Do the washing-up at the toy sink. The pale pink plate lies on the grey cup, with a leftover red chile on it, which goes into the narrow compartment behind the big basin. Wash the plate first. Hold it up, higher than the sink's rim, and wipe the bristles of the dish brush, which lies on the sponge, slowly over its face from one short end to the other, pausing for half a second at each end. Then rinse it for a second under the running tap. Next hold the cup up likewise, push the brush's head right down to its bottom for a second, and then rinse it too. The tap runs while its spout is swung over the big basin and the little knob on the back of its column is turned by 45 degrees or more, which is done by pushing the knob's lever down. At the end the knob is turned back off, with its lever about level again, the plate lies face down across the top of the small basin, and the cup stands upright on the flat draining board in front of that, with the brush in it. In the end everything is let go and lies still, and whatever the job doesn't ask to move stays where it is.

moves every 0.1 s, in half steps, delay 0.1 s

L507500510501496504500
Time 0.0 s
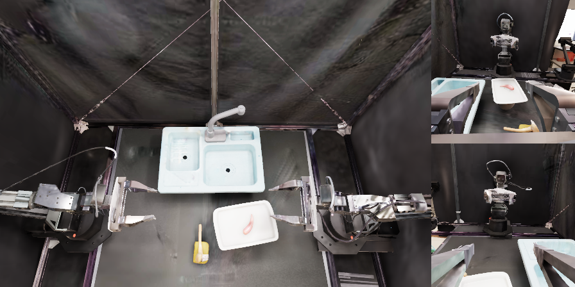C563 R544689296400501503497503400069 L463694297600503502498506600068

R500502500502498499500 L516500522501492508500
R500504500501496497500 L533496544501486516500
R498508501503494495500 L546490565501480523500
R498510501504496494500 L540490561502480518500
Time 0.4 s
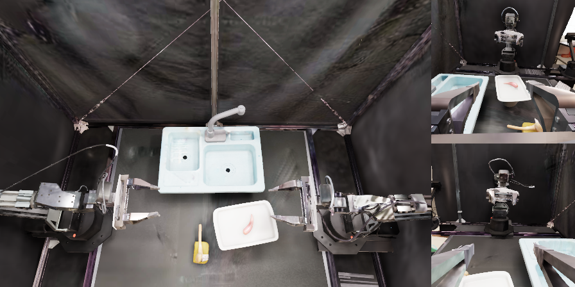C563 R544690296400502502498501400069 L466695301599510506493506600068

R498510501508496493500 L540488561502482518500
R497506499506494494500 L546484565500482519500
R497506499504494494500 L550482570500482521500
R496504501507492496500 L548482573500482521500
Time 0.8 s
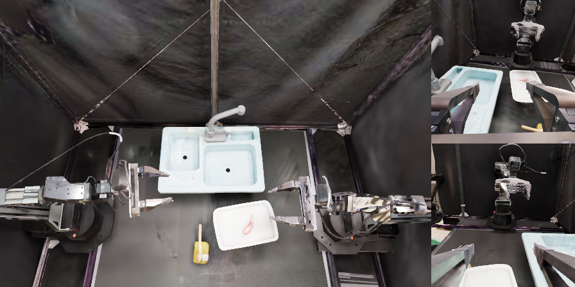C563 R544692296400507499501502400069 L473694311596523517482505598068

R495504497508490493500 L548480573500484519500
R495506497510490493500 L549478575498484520500
R494512496511486488482 L549476575497486518500
R494518496510482486482 L549476575497488518500
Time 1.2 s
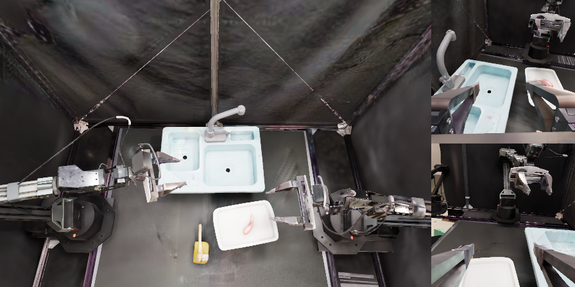C563 R543695295401512494507505400065 L482693323590537525472503596068

R492520496512480484489 L549474575497488516500
R492524496511480482500 L548476573497490516500
R494526494510480480500 L548472573498492513500
R495526497508480480500 L547470573497492511500
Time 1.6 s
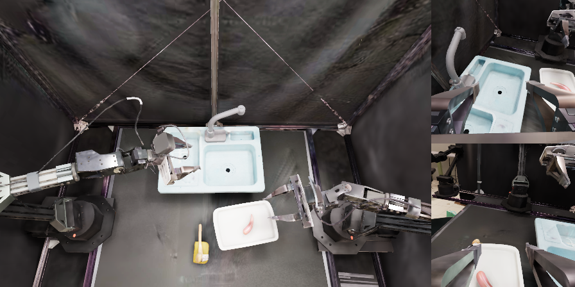C563 R543701294405524483520509402051 L491692335583548529466502594068

R493524498508480480500 L547472575497492511500
R493524498508480480500 L547470573497494511500
R492522496508480480500 L547470573497494511500
R492522496509480482500 L545472574497494509500
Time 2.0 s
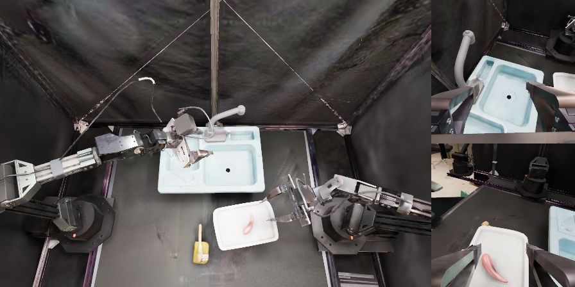C563 R542708293413540471536511407051 L501691348575558530462501592068

R492524501509482482500 L544472572498496507500
R491524499507482481500 L545472574498498507500
R491522499507480481500 L543474575498498507500
R492522501509480482500 L543476575500498506500
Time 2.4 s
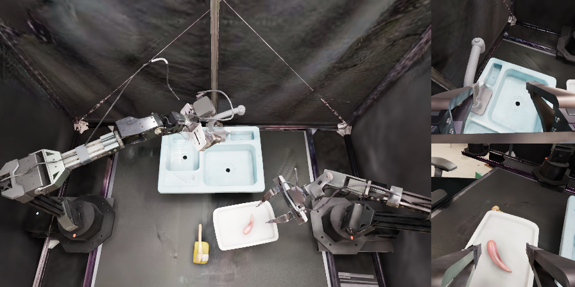C563 R541714292422551464547510412051 L509692359570565529461501592068

R492522501509482482500 L542474573499500504500
R491522499509482482500 L541478569501500502500
R491518497508482485500 L535476562500500500500
R494514494506484487500 L530472553502500499500
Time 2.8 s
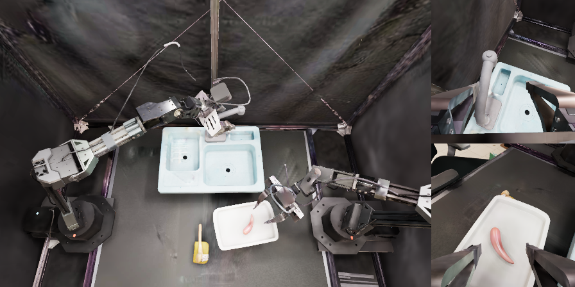C563 R540721292434562458558507419051 L518695371566570528460501592068

R492508496505488490500 L524472543
R492502496504492494500 L514464529503502497500
R492506496504490492500 L510464524
R492508494505488490500 L505462522504502494500
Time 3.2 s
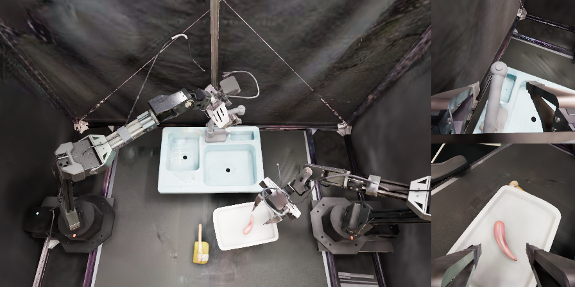C563 R540724291443569455565505424051 L523697377564572526461501592068

R492510494505488490500 L503464522504500494500
R492506494506488492500 L502462518504500494500
R492504496504490492500 L501460516504500494500
R492504496504490492500 L497458511504500494500
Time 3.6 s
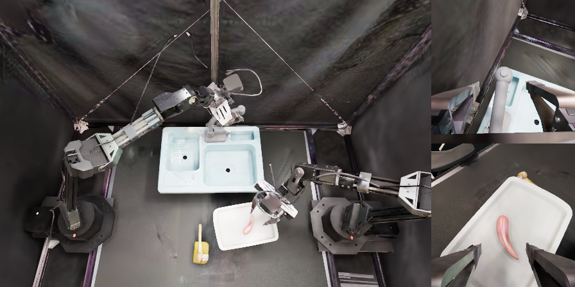C563 R540728291452574453571501429051 L525698380564573525462501592068

R492504494504490494500 L494456508504500494500
R491500497503492497500 L493454504506500492500
R492494496 L493454504506500492500
R493488498 L493454504506500492500
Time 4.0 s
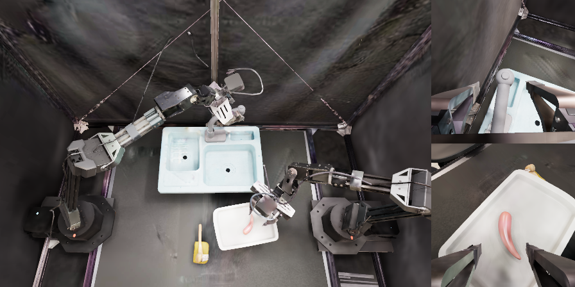C563 R540731290459577452574499433051 L525699381564573525462501592068

R493488498 L491456505504500494500
R493486498 L492456502504500494500
R493486498 L492462502504500494500
R493488498 L496472499
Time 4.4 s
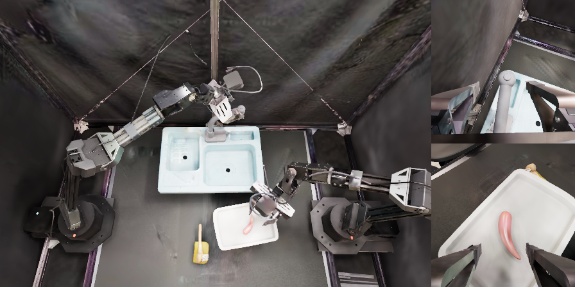C563 R539731291459578452575499434051 L525696381564572526462501592068

R495492497 L499484498
R497492499 L500496500
R498496501
hold
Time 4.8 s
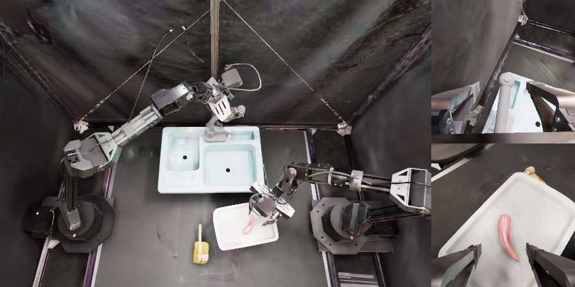C563 R539730290458577452575499434051 L524693381566571527462500593068

hold
hold
R496506495 L500510500
R491514490500502500500 L500520500
R483530480499504498500 L497546499
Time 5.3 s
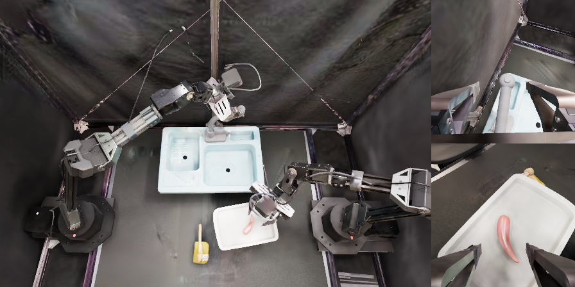C563 R538729290457577452574500433051 L525693381566570527462500593068

R479546473499506496500 L495562497
R483548474499506496500 L499558484499510503500
R488544476 L505548471499520503500
R496534487 L509528451496534501500
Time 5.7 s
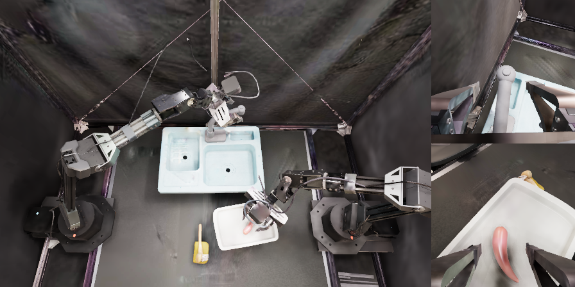C563 R534734286455576454572501431051 L525701380567570525466499594068

R501528489 L509516436496540501500
R505520496 L502512426494544502500
R507516496 L494512422494546502500
R508514498 L481508422494546502500
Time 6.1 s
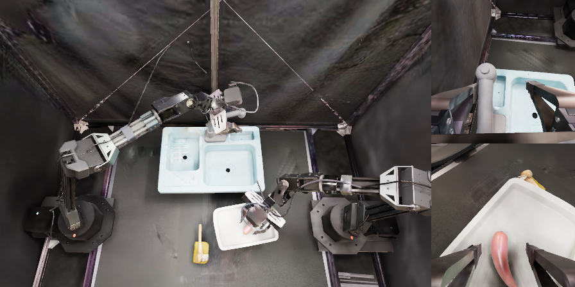C563 R532736285454576454572501430051 L526703370571570508491498600068

R510514497 L473508423494546502500
R510514497501498496478 L463510424494546502500
R510514497501498496478 L456512428493546504500
R506510498501498497471 L446510435493544504500
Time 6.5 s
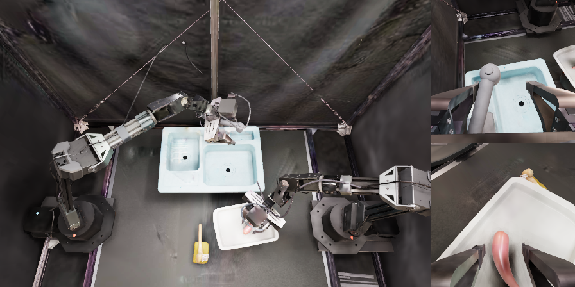C563 R533737284455577454572500430036 L522702358570570488520497598068

R504506499499500498482 L439510440493544504500
R503504501499500498490 L445486459492532502500
R503504501499500498495 L452466473492522502500
R503494501499500498495 L465444488494512502500
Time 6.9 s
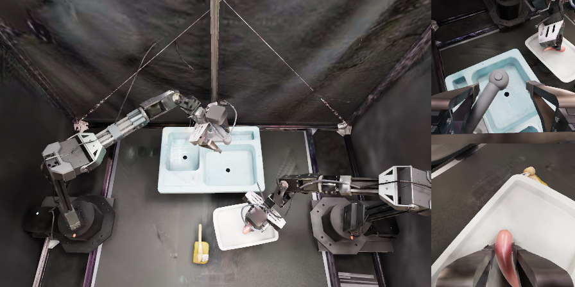C563 R533738284456577454572500431018 L513701350565571471542498591068

R503484501500500500495 L478434497496506501500
R501478502500500500505 L487438498
R497450503 L490454501
R493422504 L490462501
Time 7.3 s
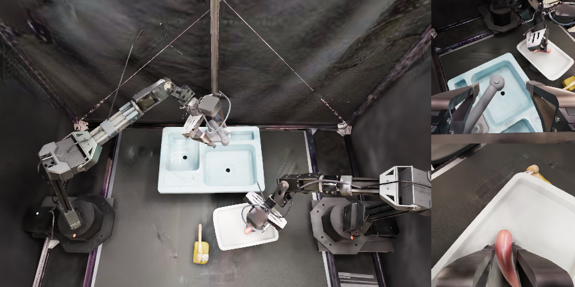C563 R534737284458578453572498431018 L509689350564570469546498589068

R490426503 L495482504
R492446502
R492462502 L501514502496500506500
R492464502 L503520501494500506500
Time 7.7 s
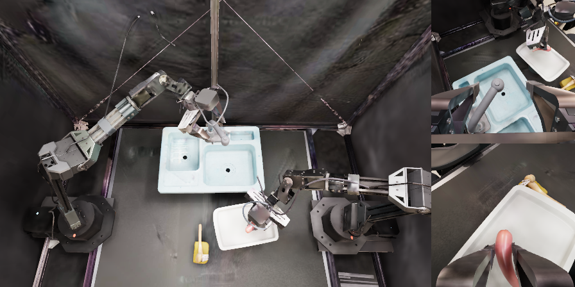C563 R534729284458578454572498431018 L508682350565570469546497589068

R492468502 L503520501495500504500
R490474503 L502518499
R490478503 L502514499
R490480503 L501512497
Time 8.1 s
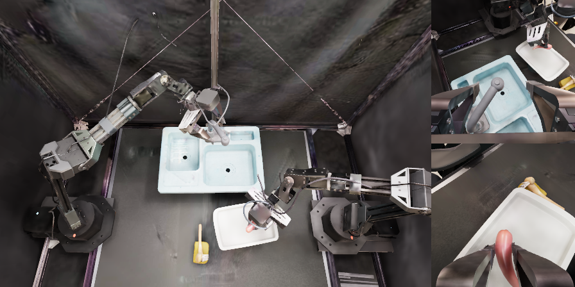C563 R534727284458578453573498431018 L508684350564570468546499589068

R490482503 L500508500
R490482503
R494486502
R496490501
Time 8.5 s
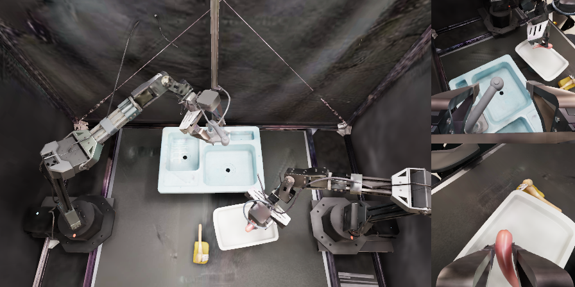C563 R534725284457578454572499431018 L508685350563570468546500589068

R498496501
hold
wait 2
R498500520500506500500 L494502494504496499500
R498500539500512500500 L488508489508492499500
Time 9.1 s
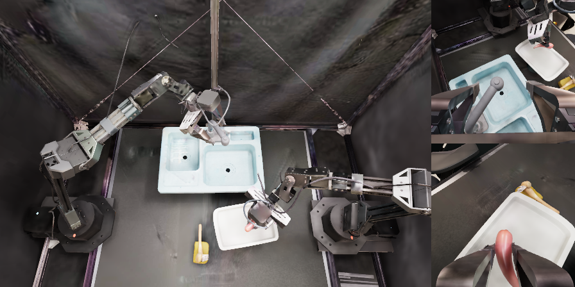C563 R533724284456577454572500431018 L508686350563570468545500589068

R497500564500520500500 L481506481518488496500
R496502581500526500500 L478504471523488493500
R496502585500526500500 L478508465527488491500
R496502560500518500500 L485506471519492494500
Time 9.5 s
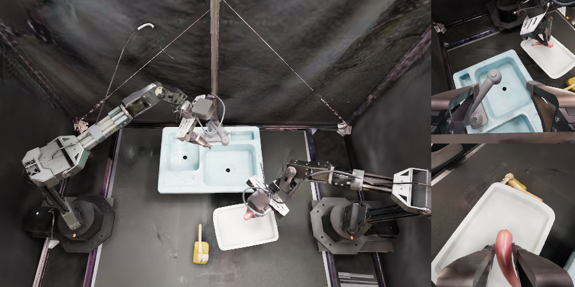C563 R533724295451577460563500423018 L505689348567572479538492592068

R496504560499518498500 L485508473519494494500
R496506566499520498500 L483516472523496493500
R496508585499526498500 L481518468527496491500
R498508566499522498500 L487512473521496493500
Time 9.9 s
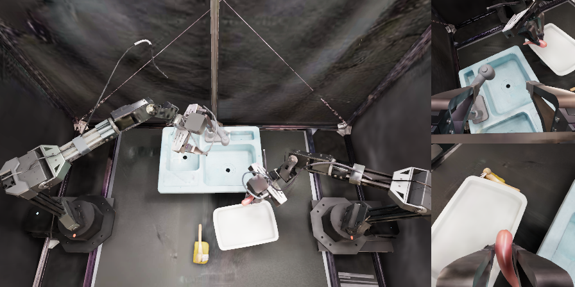C563 R532724307446577466554500416018 L502692344570571491533479592068

R497508564499520498500 L488516475521498493500
R497508570499522498500 L488522475523500495500
R496508585499526498500 L486526469527500493500
R498508566499520498500 L490518476521500493500
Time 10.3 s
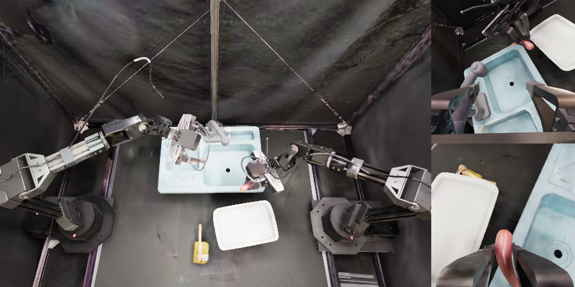C563 R531724319442577473542500409018 L499695340573568502530465589068

R498510566499520498500 L490518476521502493478
R498508572499522498500 L490524476523504495478
R496508587499528498500 L490528470527506493488
R499508568499520498500 L493522473521506493500
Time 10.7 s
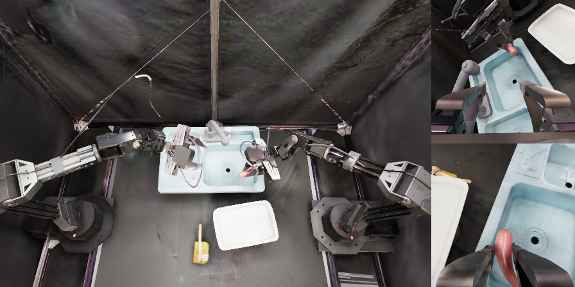C563 R530724331439577481529500404018 L497699336576564510529452583047

R499508563499520498500 L495522477521506493500
R498506572499522498500 L492528475523506493500
R498506585499526498500 L492532469525508492500
R500506567500520500500 L498524473520506496500
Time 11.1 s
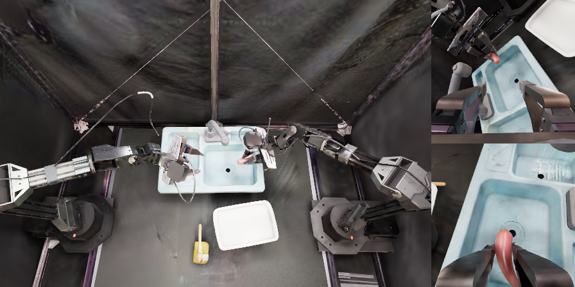C563 R529724343437577489516499401018 L495703331579559516529440574047

R500506565502520499500 L496526476520508496500
R496506573501522497500 L496530474521508493500
R496506585499526498500 L496536468523510493500
R500506567500518500500 L500528473518508496500
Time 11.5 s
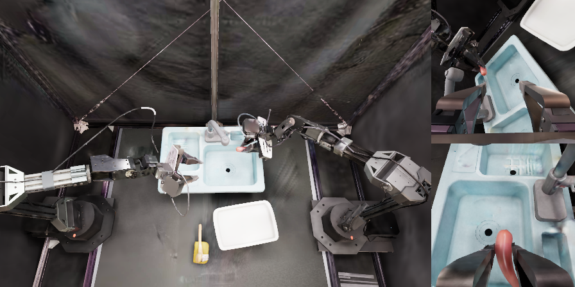C563 R528724356436577498503499400018 L493707327582553520530430565047

R501508569502520499500 L499532471520512496500
R498510574501522497500 L497538465525514494500
R499510576502522499500 L499540463523514493500
R502522565502518499500 L501546456527518491500
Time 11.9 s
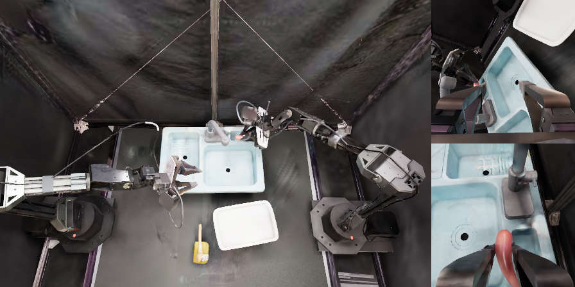C563 R528725368437577506490499401018 L492712322586547521531421553047

R503534554502516499500 L501556449532522490500
R502548531499510498500 L504566440534528489500
R502552518 L505572437532530490500
R502538506 L505550456522520495500
